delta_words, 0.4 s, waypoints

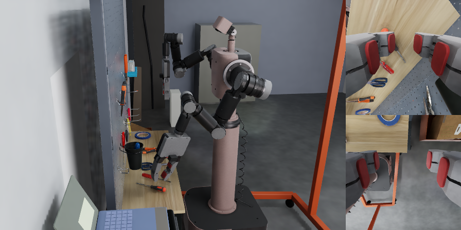R -51 681 2266, -1 100 0, -10 0 99, 105. L -69 856 1426, -34 93 9, -80 -24 -54, 42. Camera 958, 0 34 94, 100 0 0

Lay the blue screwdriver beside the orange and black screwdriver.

R right 0 open 1 L left 16 up 35 near 25 tipnear 8 cw 23 tipleft 19 close 1
